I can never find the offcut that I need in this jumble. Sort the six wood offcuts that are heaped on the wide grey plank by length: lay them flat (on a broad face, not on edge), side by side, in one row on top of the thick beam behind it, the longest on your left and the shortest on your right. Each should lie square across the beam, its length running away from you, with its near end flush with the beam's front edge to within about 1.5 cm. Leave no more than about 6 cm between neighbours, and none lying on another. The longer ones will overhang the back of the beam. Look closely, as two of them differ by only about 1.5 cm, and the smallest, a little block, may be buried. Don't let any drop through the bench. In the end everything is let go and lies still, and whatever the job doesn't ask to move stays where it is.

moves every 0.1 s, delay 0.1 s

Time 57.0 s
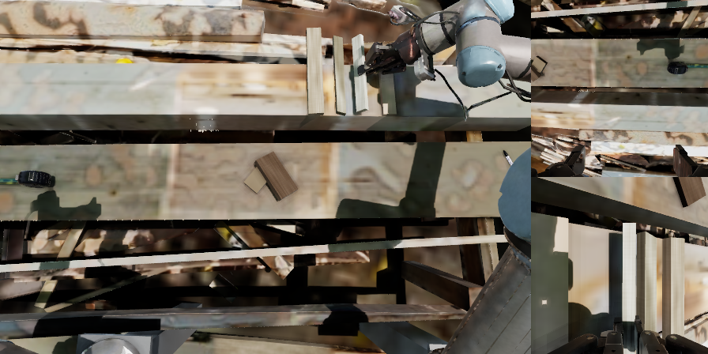C576 R559700369438579501422438503013 L398594283503588548400502501088

R499508499
R499505499500499500514
R499503499500499500506
R499502499500499500506
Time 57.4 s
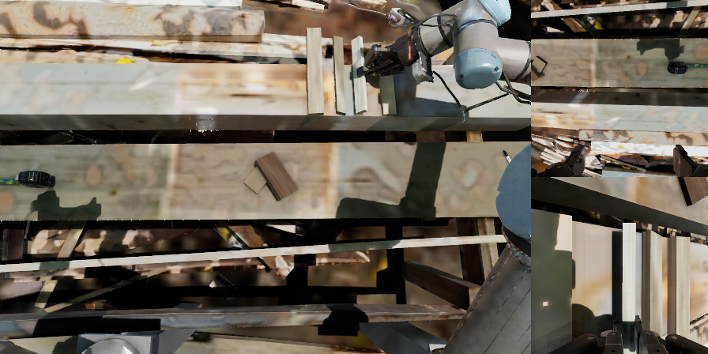C576 R559701369438579500421438503013 L398594283503588548400502501088

R499501499500499500506
hold
hold
hold
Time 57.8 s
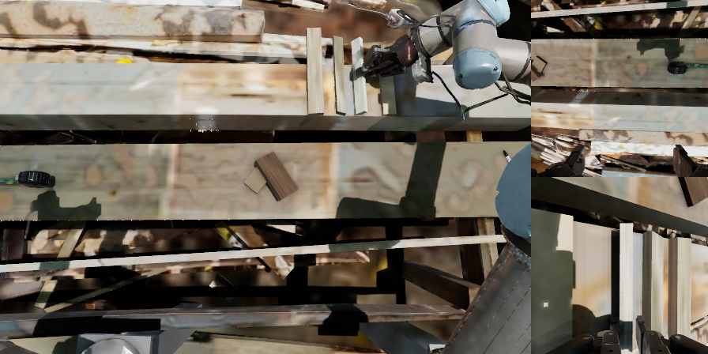C576 R558702369438579500421438502019 L398594283503588548400502501088

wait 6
R506500500
R512500500
R518501500
R521501500
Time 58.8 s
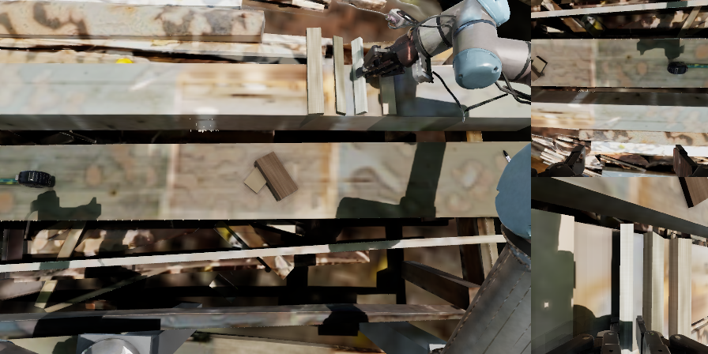C576 R560702369438579500421438502019 L398594283503588548400502501088

R521488500
R520476500
R515468500500501500520
R511463501501501500520
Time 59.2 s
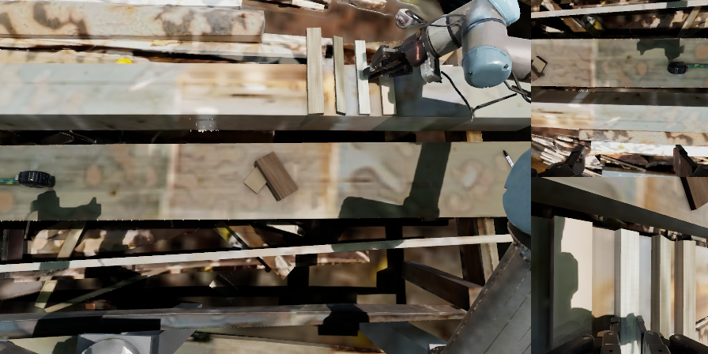C576 R564699369438579499421438502019 L398594283503588548400502501088

R498455490502493497540
R486447479504485493540
R485456480504486494540
R486467483503488495540
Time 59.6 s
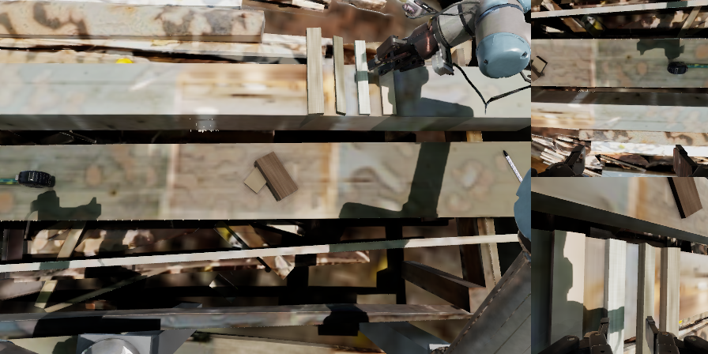C576 R563688365441581496419441495054 L398594283503588548400502501088

R492480490502493497530
R496488495501496498519
R498493498501498499514
R499495499
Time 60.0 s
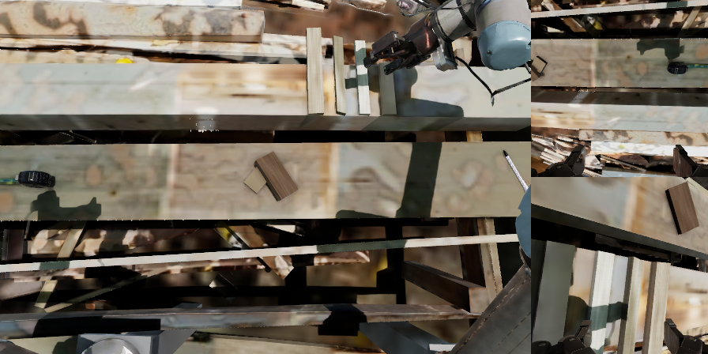C576 R562685363443582494419443491079 L398594283503588548400502501088

R500497500
hold
hold
hold
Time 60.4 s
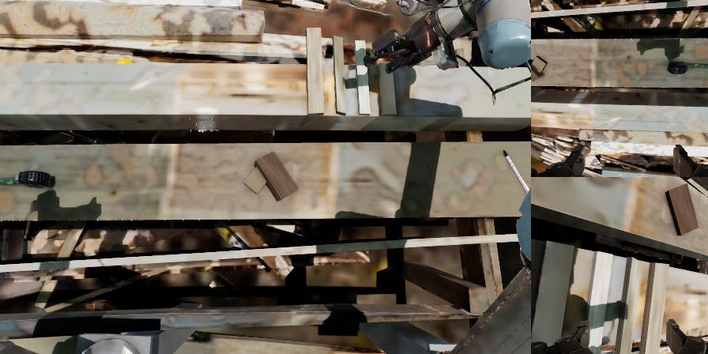C576 R562684363443582495418443490079 L398594283503588548400502501088

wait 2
R484505490500498499500
R443516462501490495500
R393529419503480491500
R401526424503481491500
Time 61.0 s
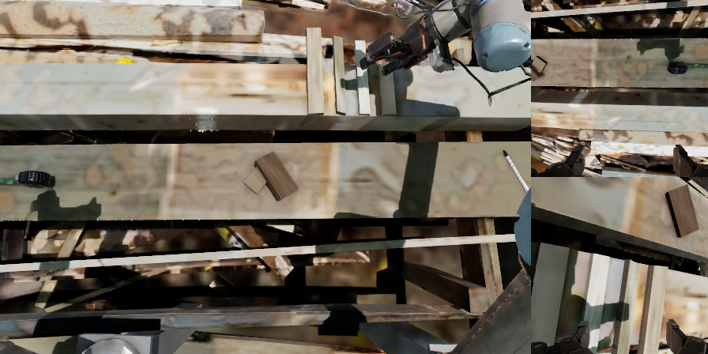C576 R554686359445583493418445486079 L398594283503588548400502501088

R423520438503485493500
R406526409504480491500
R429520428503485493500
R407527390505478490500
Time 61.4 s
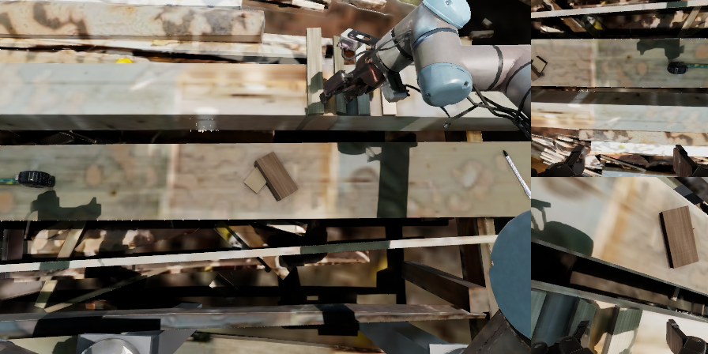C576 R529693337454588486418452469079 L398594283503588548400502501088

R429521412504483492500
R426524393506480491500
R440520403506482492500
R457515426504487494500
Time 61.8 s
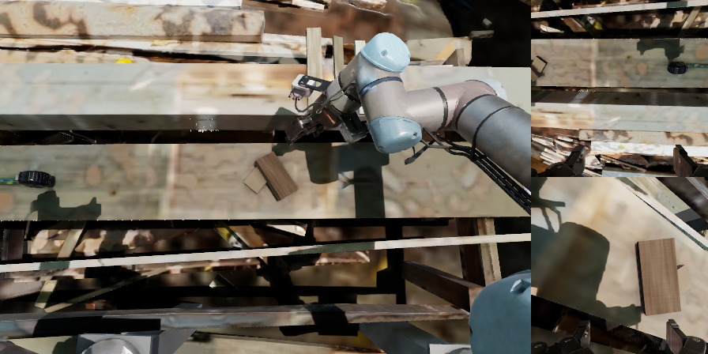C576 R512698316462591484420459456079 L398594283503588548400502501088

R473510450503491496500
R486505472502495498500
R493503486
R497501494
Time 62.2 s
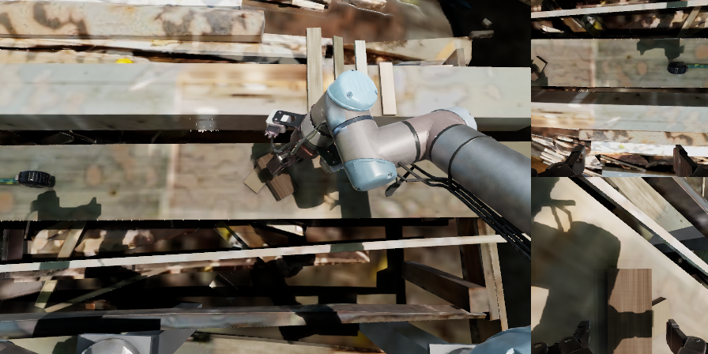C576 R506700304466593484422462450079 L398594283503588548400502501088

R498501497
hold
hold
hold
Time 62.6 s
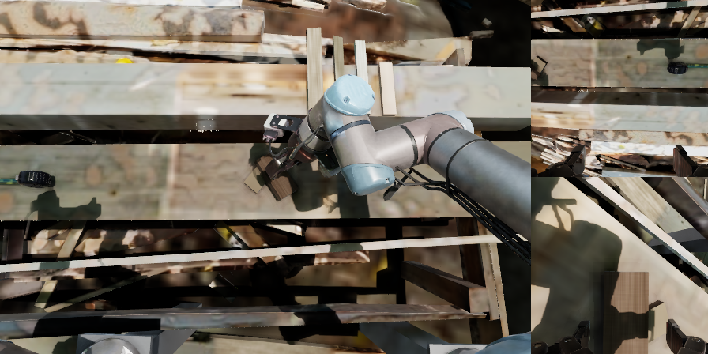C576 R505700303466593484423463449079 L398594283503588548400502501088

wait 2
R499505500
R497511499
R495516499
R493522497
R493524496
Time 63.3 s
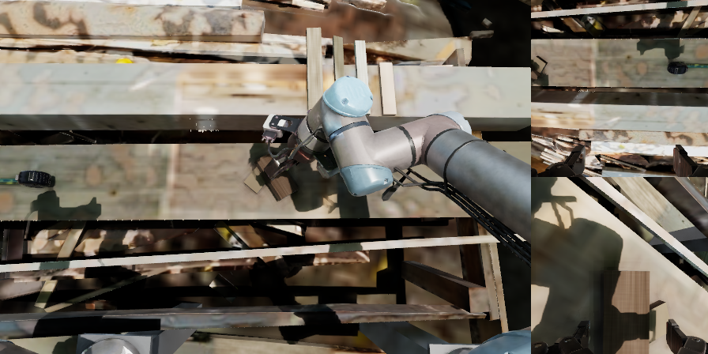C576 R504703303466593484423463449079 L398594283503588548400502501088

R492525495
R493522496499500500500
R494519496
R495516496
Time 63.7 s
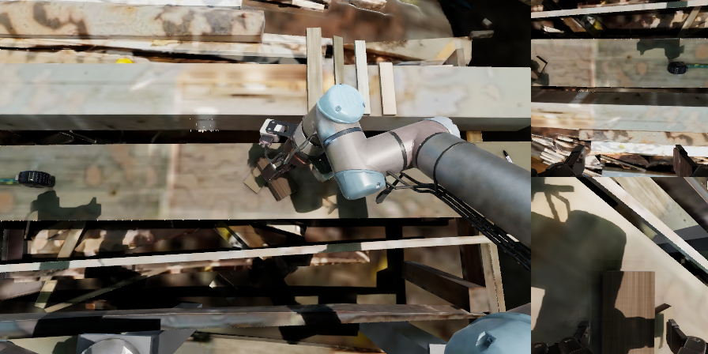C576 R503708303466593484422463449079 L398594283503588548400502501088

R496512497
R497508498
R498505498
R499503499
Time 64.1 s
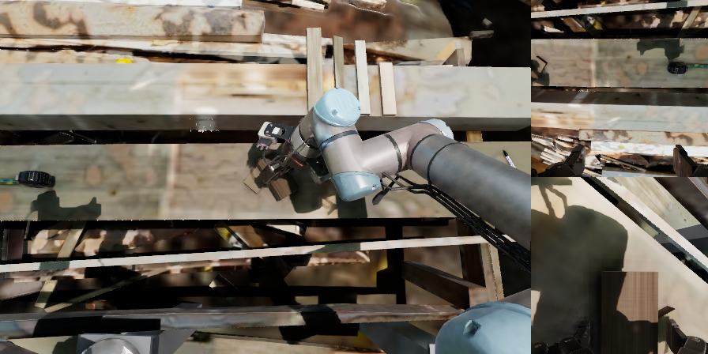C576 R502710302466593484422463449079 L398594283503588548400502501088

R500502499499500500460
R500502499499500500460
R500501499499500500460
hold
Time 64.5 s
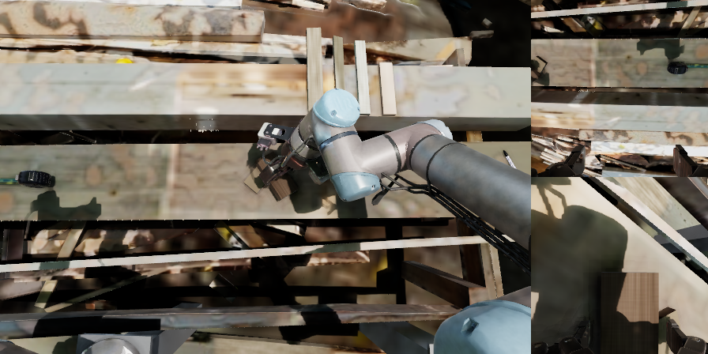C576 R502710302466593483422462449064 L398594283503588548400502501088

R500500500500500500460
R500500500500500500460
R500500500500500500460
R500500500500500500460
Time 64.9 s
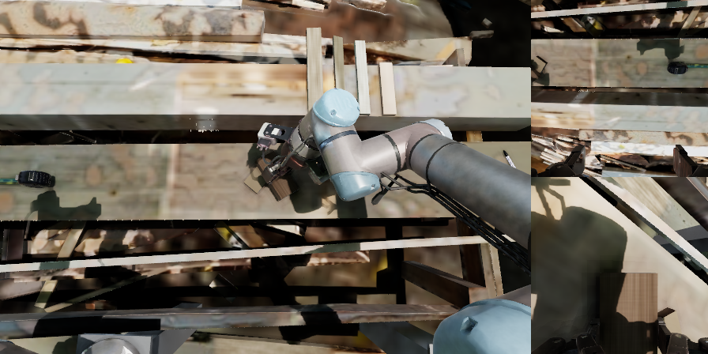C576 R502710302466592483422462449058 L398594283503588548400502501088

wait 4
R500496500
R500493500
R500475500
R500457501
R512441509501507496490
R525432516502514491490
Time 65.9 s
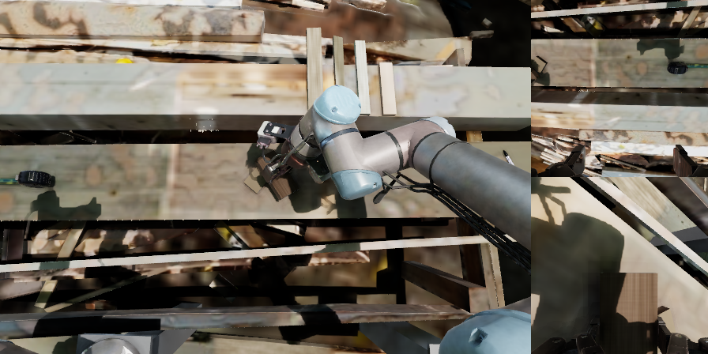C576 R502704302466592482422462450058 L398594283503588548400502501088

R525445515502514491490
R521461512501511493490
R513477508501507496490
R507487505501504498490
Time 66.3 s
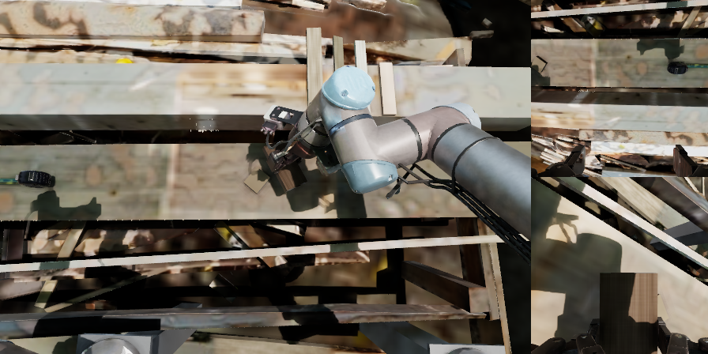C576 R507692305471595487415468458058 L398594283503588548400502501088

R504493503
R502495502
R501497501
hold
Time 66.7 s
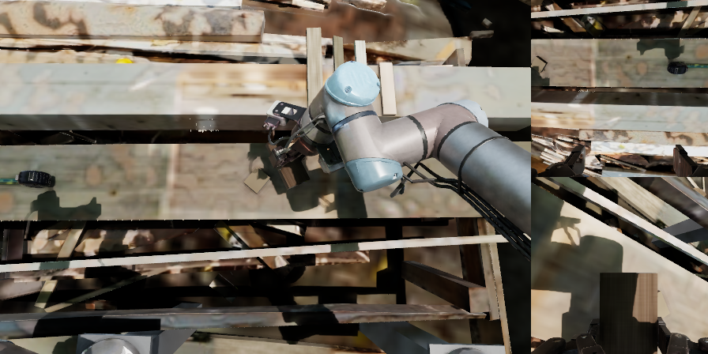C576 R508691306472595488414469459058 L398594283503588548400502501088

hold
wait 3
R515503516500502498490
R557508556501510494490
R621515603502520489490
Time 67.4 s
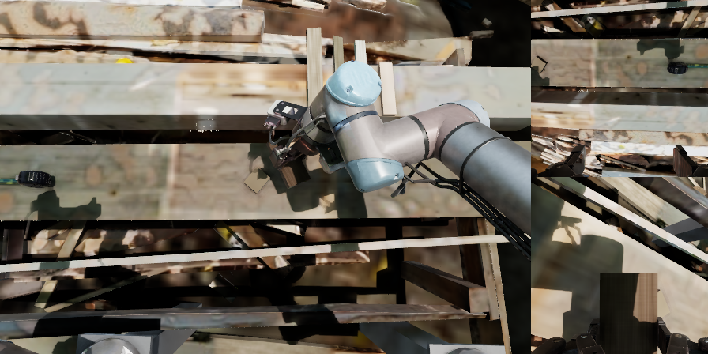C576 R510691308472595489413470460058 L398594283503588548400502501088

R613514595501519489490
R592511574501515492490
R635514587501520488490
R607512565500515491490
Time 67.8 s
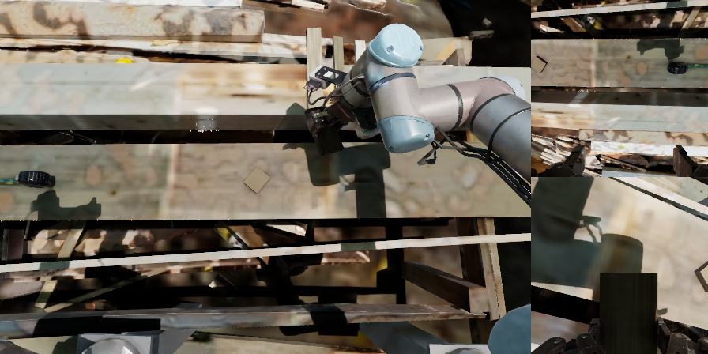C576 R536694330479598494406478474058 L398594283503588548400502501088

R587509550500512493490
R631513561499518490490
R605510546499514492490
R643513552499519489490
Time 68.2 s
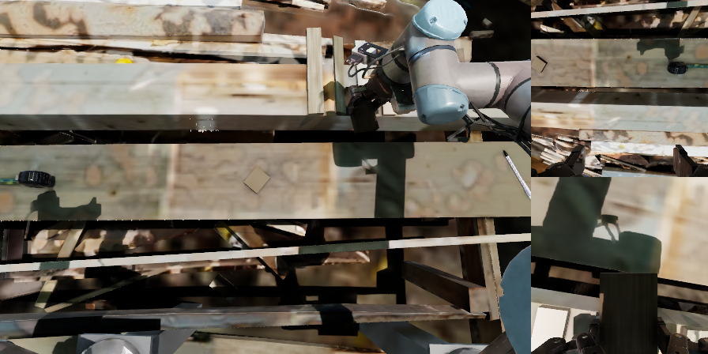C576 R567696347487599496402486488058 L398594283503588548400502501088

R612510538499514492490
R606510531499513492490
R573507519499509495490
R547505511499506496490
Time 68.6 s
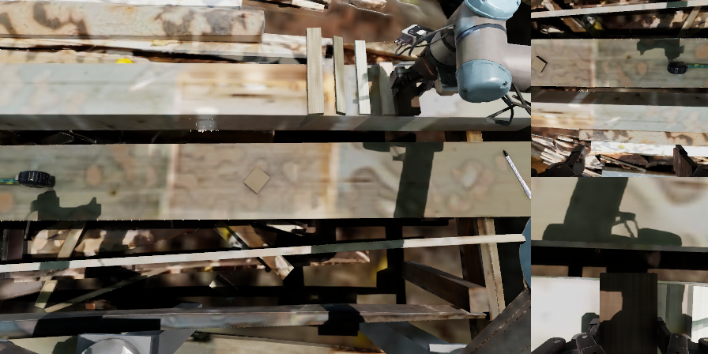C576 R591698354493600497400492499058 L398594283503588548400502501088

R526503506499503498490
R513502503
R506501502
R503501501
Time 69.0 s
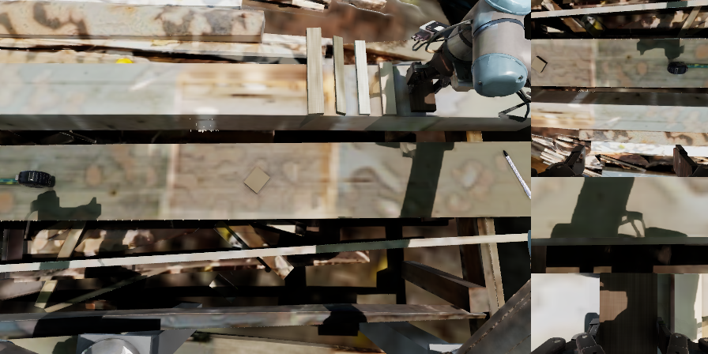C576 R597699356494600497400494501058 L398594283503588548400502501088

hold
hold
hold
hold
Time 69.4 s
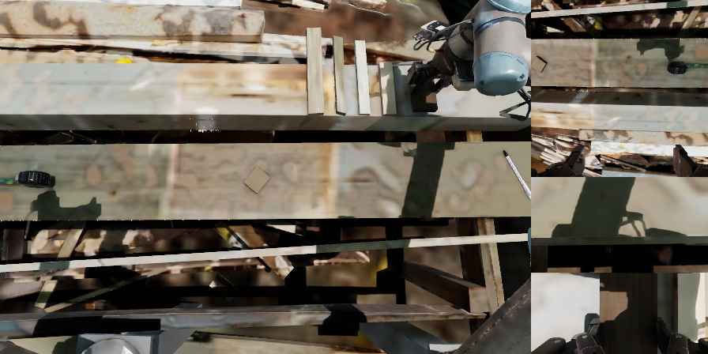C576 R598699356494600496400494501058 L398594283503588548400502501088

hold
R499506500
R498512500501499500490
R498518500
R498517499
R498515499
R498513499
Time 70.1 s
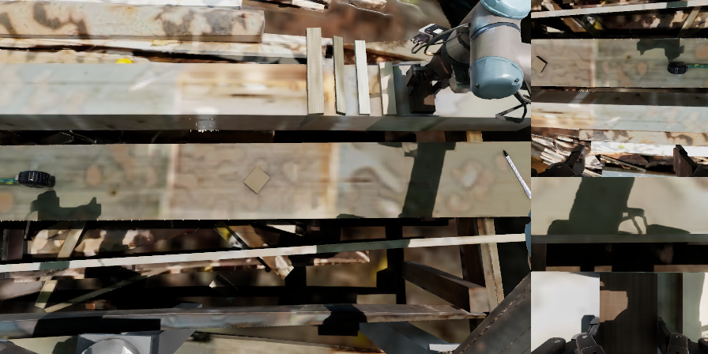C576 R598703356494600497400494501058 L398594283503588548400502501088

R498510499
R498507499
R498505499501500500514
R499503499501500500514
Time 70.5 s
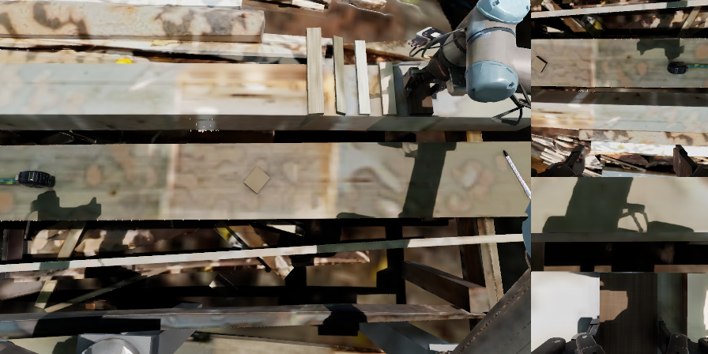C576 R597705356494600497400494501058 L398594283503588548400502501088

R499502499500500500514
R499501499500500500514
R499500500500500500514
hold
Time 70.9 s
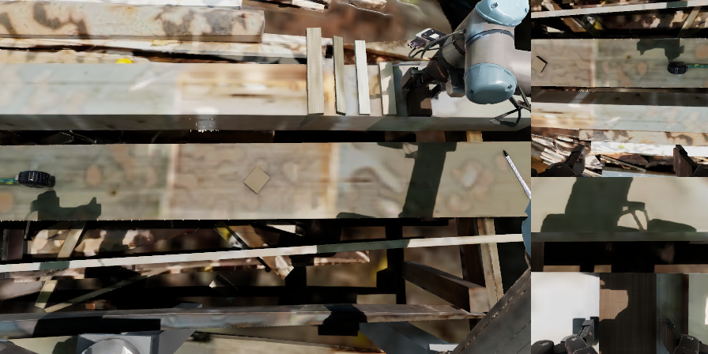C576 R597705356494600498400494501072 L398594283503588548400502501088

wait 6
R500489500
R500478500
R500470500
R500465501
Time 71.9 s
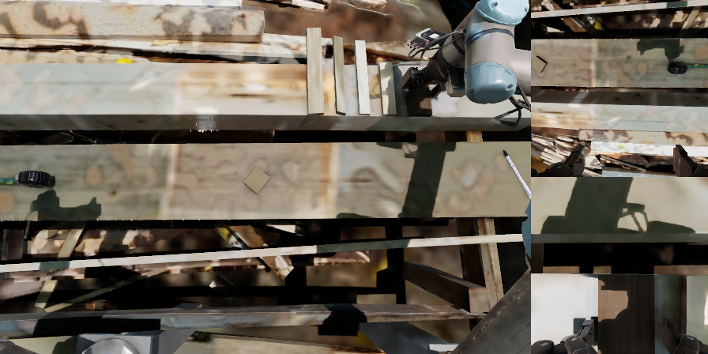C576 R597702355494600497400494501072 L398594283503588548400502501088

R488455494501508500494
R476447488501517500494
R476456489501516500494
R481468490501513500490
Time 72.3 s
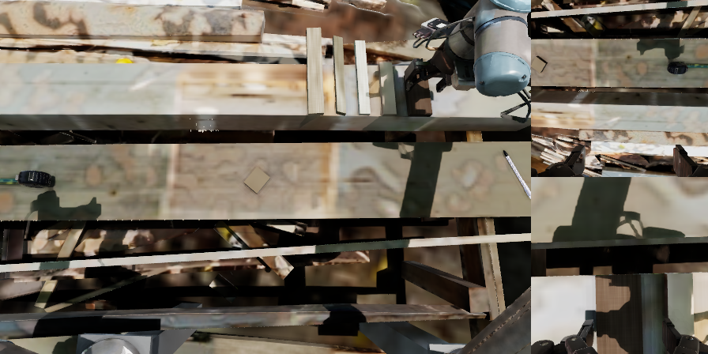C576 R594693354494600498401494508068 L398594283503588548400502501088

R488481493501508500500
R494490496500504500500
R497494498
R499496499
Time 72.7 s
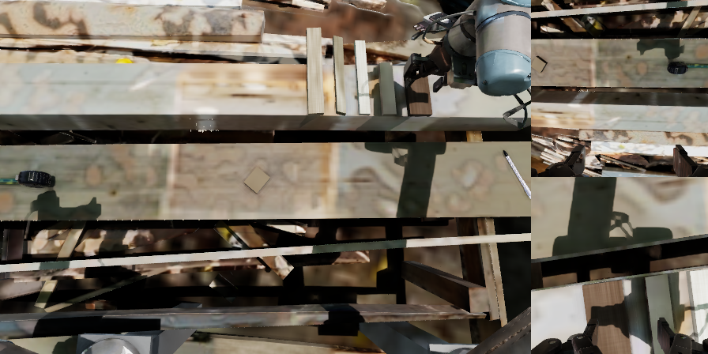C576 R591688352494600499401494515062 L398594283503588548400502501088

R499498500
R500498500
hold
hold
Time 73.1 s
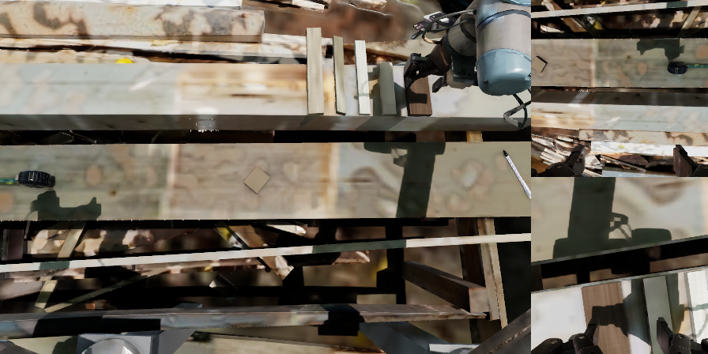C576 R591688352494600498401494515062 L398594283503588548400502501088

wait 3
R497501500
R486503499500502499500
R469505496500504499500
R448508491500507499500
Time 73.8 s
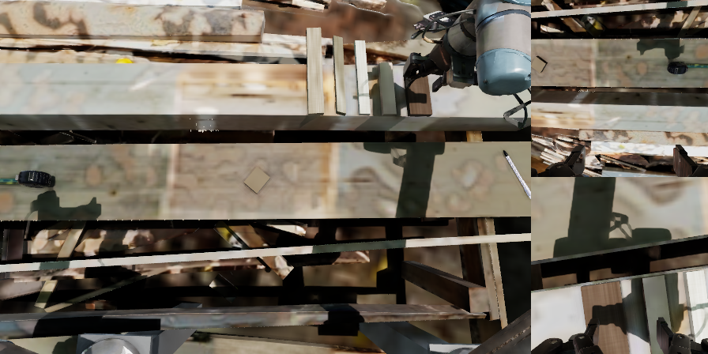C576 R588688352494600499401495516062 L398594283503588548400502501088

R428512485500510498500
R409514478500513498500
R393516470500515498500
R381518461501517498500
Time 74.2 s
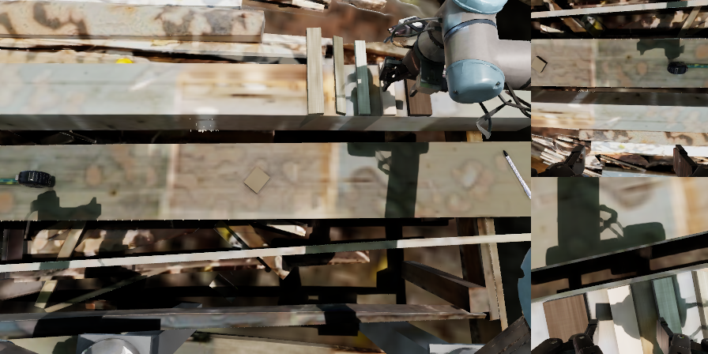C576 R567690348496600500403496526062 L398594283503588548400502501088

R406515467500513499500
R401515459501514499500
R397516451501515499500
R387517440501517499500
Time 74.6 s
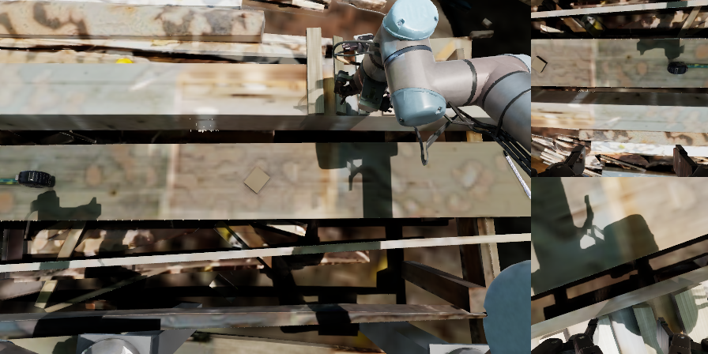C576 R546693341497600501407496536062 L398594283503588548400502501088

R410514450501514499500
R408514443501515500500
R409514437501515500500
R407515429501516500500
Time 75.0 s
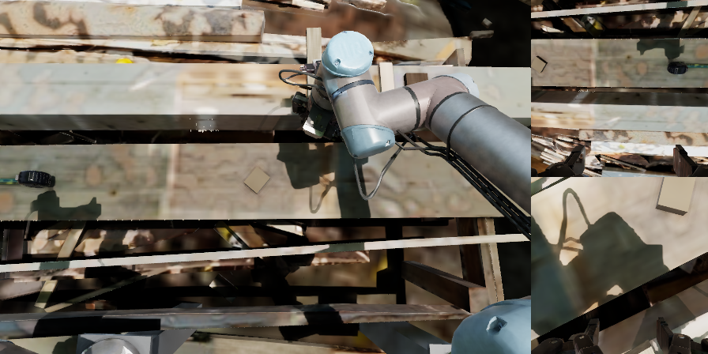C576 R519697326497600503413496549062 L398594283503588548400502501088

R409515424501516500500
R416515425501516501500
R428513430501514501500
R443511441501512501500
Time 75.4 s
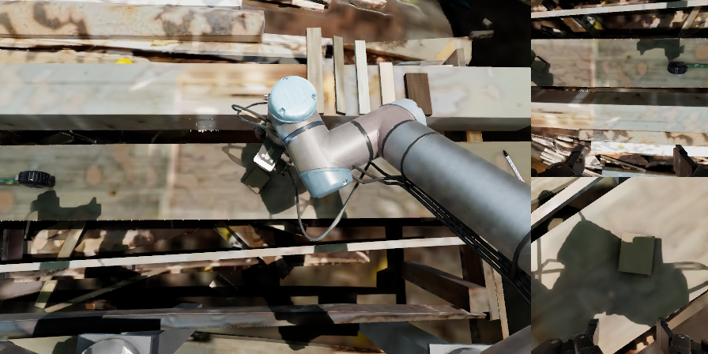C576 R498700308497600504420495559062 L398594283503588548400502501088

R460508455500509500500
R475506470500506500500
R486504482500503500500
R493503490
